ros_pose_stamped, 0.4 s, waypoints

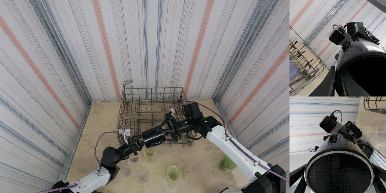R 245 -16 327, -20 95 -23, 3 -23 -97, 91. L 255 53 289, 46 -85 24, -68 -17 71, 9. Camera -57 44 898, 70 2 -72, -1 -100 -3
right_pose: {position: {x: 0.2447, y: -0.0160, z: 0.3273}, orientation: {x: -0.782, y: -0.072, z: 0.070, w: 0.615}}
right_gripper: {position: 0.0905}
left_pose: {position: {x: 0.2549, y: 0.0526, z: 0.2893}, orientation: {x: 0.611, y: -0.077, z: 0.460, w: 0.639}}
left_gripper: {position: 0.0092}

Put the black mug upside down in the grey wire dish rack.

right_pose: {position: {x: 0.2448, y: -0.0160, z: 0.3293}, orientation: {x: -0.781, y: -0.076, z: 0.067, w: 0.617}}
right_gripper: {position: 0.0910}
left_pose: {position: {x: 0.2553, y: 0.0524, z: 0.2901}, orientation: {x: 0.610, y: -0.078, z: 0.461, w: 0.640}}
left_gripper: {position: 0.0000}
